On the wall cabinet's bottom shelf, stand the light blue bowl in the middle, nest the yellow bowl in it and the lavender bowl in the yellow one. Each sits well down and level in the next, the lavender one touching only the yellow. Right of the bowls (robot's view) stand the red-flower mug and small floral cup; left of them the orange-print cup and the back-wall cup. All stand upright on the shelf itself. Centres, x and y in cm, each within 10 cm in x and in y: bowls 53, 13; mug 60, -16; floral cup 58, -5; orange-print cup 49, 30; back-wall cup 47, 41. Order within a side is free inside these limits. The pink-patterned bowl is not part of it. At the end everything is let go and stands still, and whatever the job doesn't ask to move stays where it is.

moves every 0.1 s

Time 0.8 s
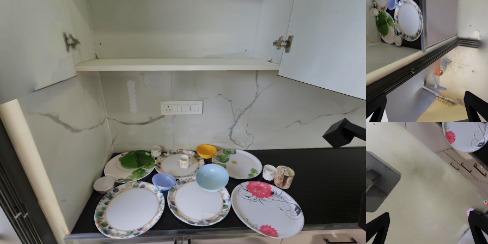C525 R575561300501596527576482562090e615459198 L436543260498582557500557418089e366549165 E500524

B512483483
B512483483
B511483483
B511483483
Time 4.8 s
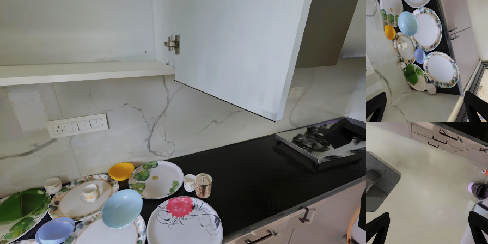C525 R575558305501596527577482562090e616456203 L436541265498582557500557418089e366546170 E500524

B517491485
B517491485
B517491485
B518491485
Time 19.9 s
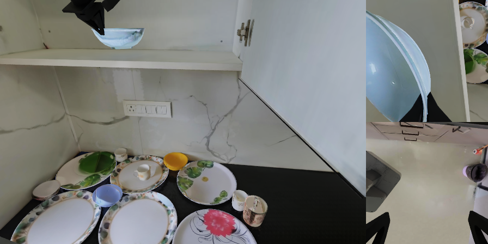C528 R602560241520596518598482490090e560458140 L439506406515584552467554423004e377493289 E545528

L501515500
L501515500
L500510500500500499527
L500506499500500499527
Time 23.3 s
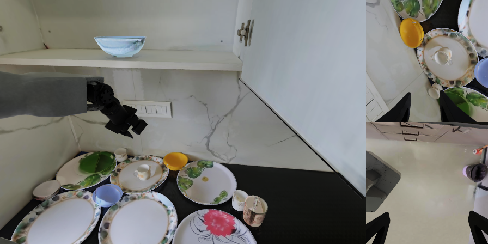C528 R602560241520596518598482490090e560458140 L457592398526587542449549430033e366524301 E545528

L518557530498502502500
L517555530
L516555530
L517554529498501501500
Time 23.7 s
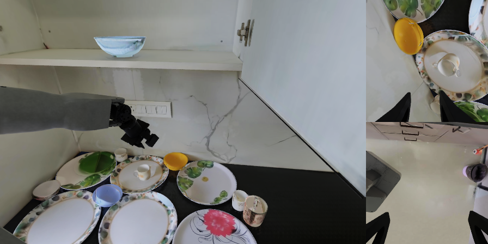C528 R602560241520596518598482490090e560458140 L462612411525588541447547430033e373535317 E545528

L517553530
L518553530499502501500
L517553529
L517551528498502500500
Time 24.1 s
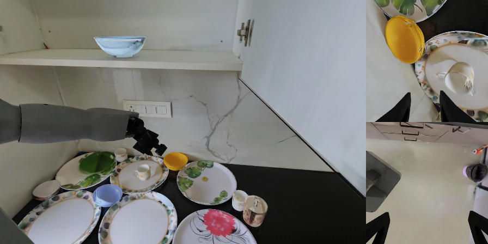C528 R602560241520596518598482490090e560458140 L468632424524589540445546431033e381548330 E545528

L516547528
L514538523
L512531517499501500500
L507519510
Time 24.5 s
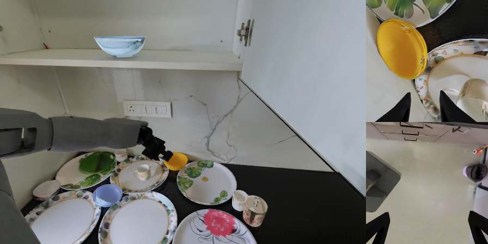C528 R602560241520596518598482490090e560458140 L474646432525589538444545431033e388560337 E545528

L503510507
L499504504
L499502502
hold
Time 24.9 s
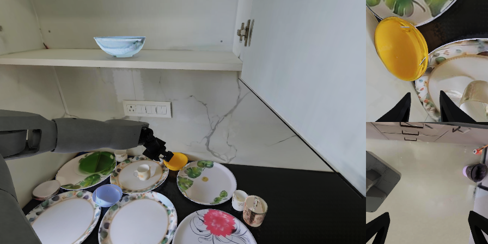C528 R602560241520596518598482490090e560458140 L474647433525589538444545431033e390561338 E545528

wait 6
L502501499500499500500
L505502497500498499500
L514507494499493497500
L523511490498489495500
L528526495497486493500
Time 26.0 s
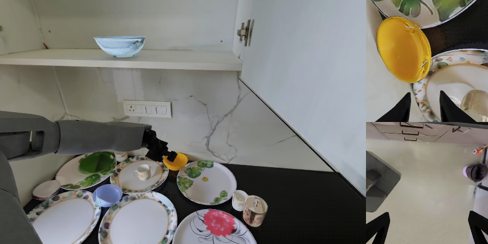C528 R602560241520596518598482490090e560458140 L478649433524588541455548424033e392564340 E545528

L527538502496484492500
L518544509497490495500
L513542511498497499500
L509530511
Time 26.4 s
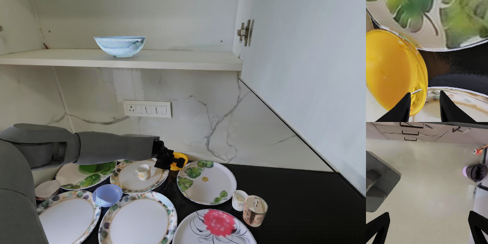C528 R602560241520596518598482490090e560458140 L485665436524588541467547418033e399574344 E545528

L507520508
L504511505500500499467
L501506503500500500467
L501502501500500500482
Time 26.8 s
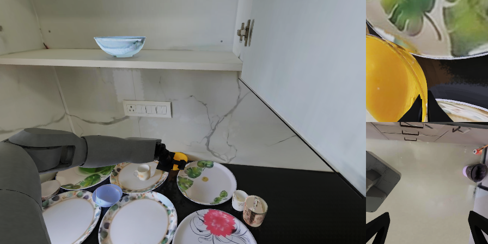C528 R602560241520596518598482490090e560458140 L486669438525588541467547418006e402578345 E545528

L501501500500500500495
L500500500500500500495
L500500500500500500495
L500497500
L500494500
L501480500
L501469499
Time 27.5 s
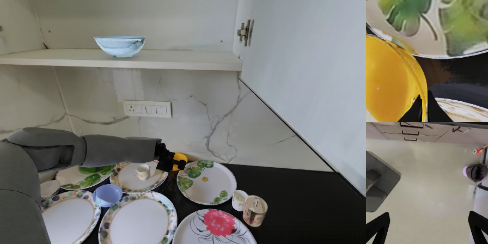C528 R602560241520596518598482490090e560458140 L486667437524589539467545417005e401576344 E545528

L499448496
L497435494
L494430483
L491431476
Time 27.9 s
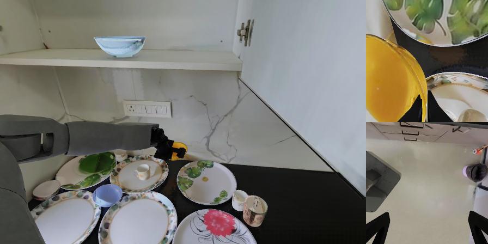C528 R602560241520596518598482490090e560458140 L485644431524588540467546418005e393565341 E545528

L489435467
L488437464
L487440461
L487441459
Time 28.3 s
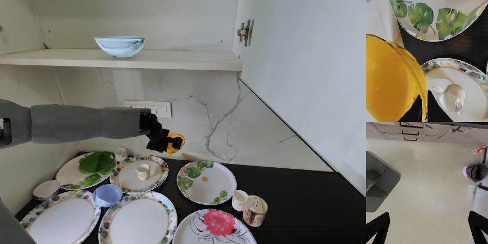C528 R602560241520596518598482490090e560458140 L481621416524588540467546418005e382550331 E545528

L486443458
L486443458
L485444457502499500495
L485445456
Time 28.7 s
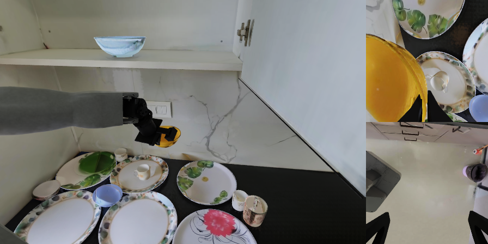C528 R602560241520596518598482490090e560458140 L476600398524588540467546418005e373536318 E545528

L485446455
L484447455
L484447456501499499495
L483446456
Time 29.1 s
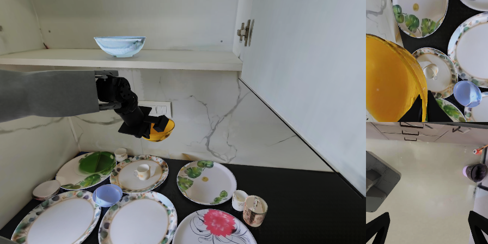C528 R602560241520596518598482490090e560458140 L471580379524589540467546417005e366527301 E545528

L483445457
L482445457502498500495
L482445459
L482445460
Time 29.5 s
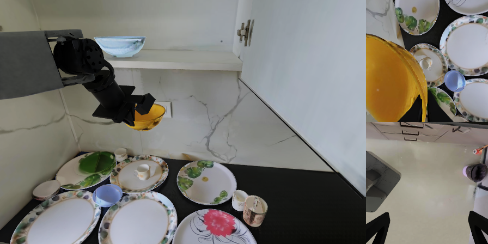C528 R602560241520596518598482490090e560458140 L465559362524588540469546417005e361521282 E545528

L482444464
L481442466
L481440472502498499495
L480437479502497499495
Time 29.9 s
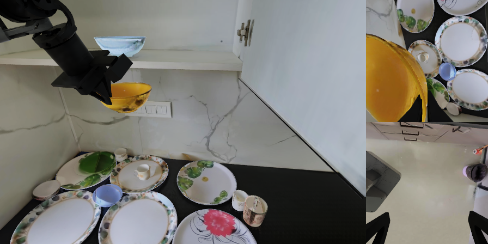C528 R602560241520596518598482490090e560458140 L458536348523588541469546417005e360518268 E545528

L481435492
L481434502
L484439522501498499495
L487444535e520457503
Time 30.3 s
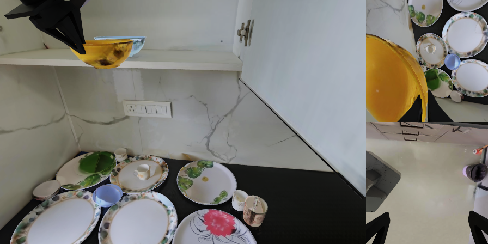C528 R602560241520596518598482490090e560458140 L451512348523587543471549418005e362511265 E545528

L491454548e524453512
L492458557e528453520
L493460567500498501495e530457532
L495464576e533461541
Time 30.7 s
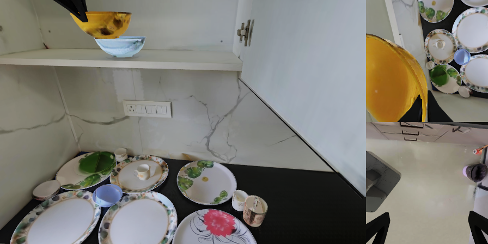C528 R602560241520596518598482490090e560458140 L448496367523587543472549417005e370497271 E545528

L497471582e535464548
L498475588e537468554
L496482590e537473555
L495488590500499499495e538478556
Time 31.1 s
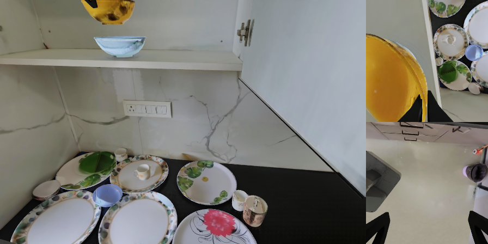C528 R602560241520596518598482490090e560458140 L446488387522587544472549417005e379488283 E545528

L493502575e528487544
L492515559e518495533
L495518536e510498520
L499513515
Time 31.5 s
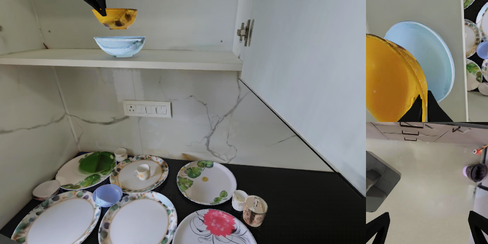C528 R602560241520596518598482490090e560458140 L443493406522587543473548416005e385486293 E545528

L503501503
L503495499
L501496500
L500498500
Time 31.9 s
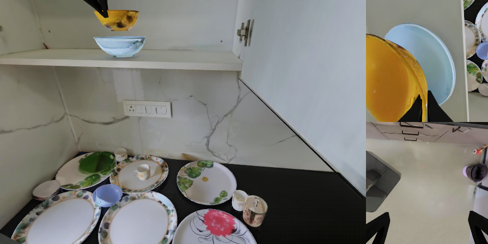C528 R602560241520596518598482490090e560458140 L444493406523587543473548417005e385486294 E545528

hold
L500498499
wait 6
L500504502
L499508503
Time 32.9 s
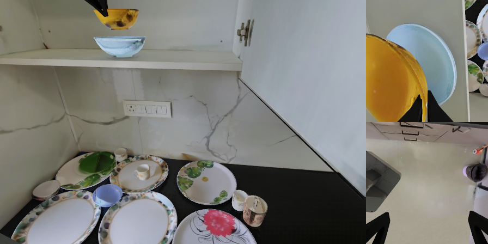C528 R602560241520596518598482490090e560458140 L444493407523587544473549417005e384486294 E545528

L499519505501500501495
L498529507
L499535505
L500536503500500501495
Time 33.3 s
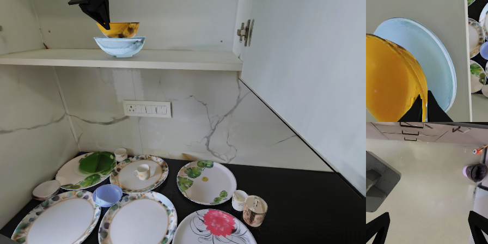C528 R602560241520596518598482490090e560458140 L443501409522586545473550418005e382488294 E545528

L501527500
L501518499
L502508499500500499514
L500505500500500500511
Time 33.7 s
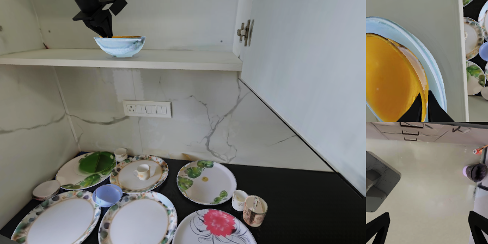C528 R602560241520596518598482490090e560458140 L444510409522587545473550418011e380491293 E545528

L500503500500500500509
L500502500
hold
L500502500
L500503500
L500502500
hold
L500499499
L499496497
L497486492
L496477488
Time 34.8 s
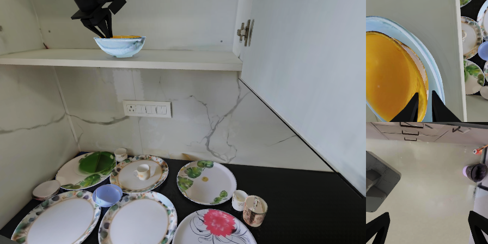C528 R602560241520596518598482490090e560458140 L443509407521587544472549417015e379491292 E545528

L493483473501500501500
L491495461
L490516452500500503515
L493514469500500502515
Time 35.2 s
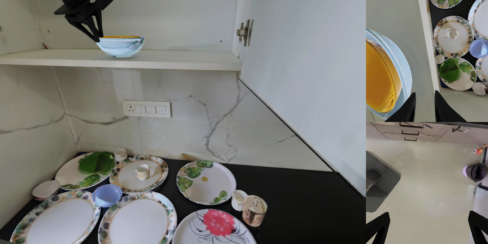C528 R602560241520596518598482490090e560458140 L440509393519588544471548417025e375492280 E545528

L493521467500500503508
L491538465500499504500
L488557457498499506500e481521464
L487559467499499506500e483522471
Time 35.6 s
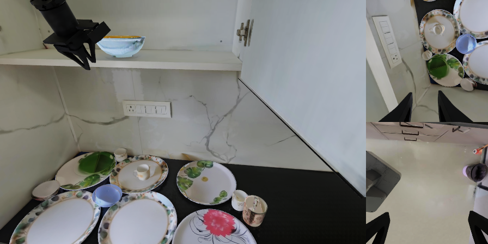C528 R602560241520596518598482490090e560458140 L436527380512589543469545416029e370497268 E545528

L489560475500500505500
L488564483499500504500
L488566487499500504500
L488565492500500504500
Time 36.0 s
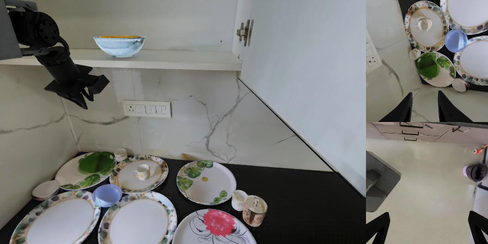C528 R602560241520596518598482490090e560458140 L431554374506590543467542416029e366503262 E545528

L488566494499500504500
L489567497499500503500e492517507
L489567500e492519511
L492569500499501501500
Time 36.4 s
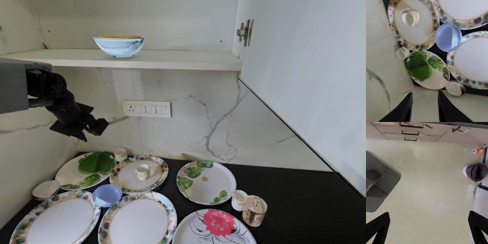C528 R602560241520596518598482490090e560458140 L424582374502590543466541415029e363509264 E545528

L491568500
L490568499
L490569498499500501500
L489568497
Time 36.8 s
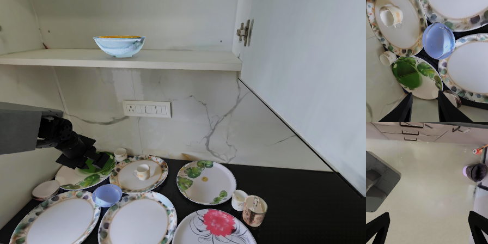C528 R602560241520596518598482490090e560458140 L420610374501590543465540415029e361514271 E545528

L489569496499501502500e496522526
L488567495e497522526
L490564495499500501500
L492551495499500502500
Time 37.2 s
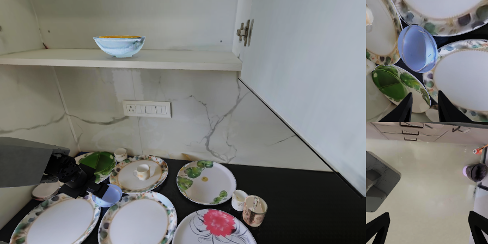C528 R602560241520596518598482490090e560458140 L414636371498591542465538415029e360521280 E545528

L493541495
L497525496
L498513500e507492517
L497505501e507489513
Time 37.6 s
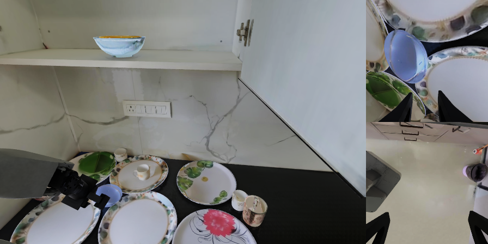C528 R602560241520596518598482490090e560458140 L414645370498591542463539415029e361523286 E545528

L496503500
L497504498
L499502499
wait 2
L499503501
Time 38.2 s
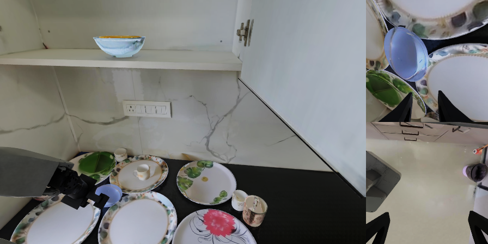C528 R602560241520596518598482490090e560458140 L413645370497591542463538415029e362522288 E545528

L499504503
L499513507499499499500
L499521510498499499500e508504526
L500531514e511508536
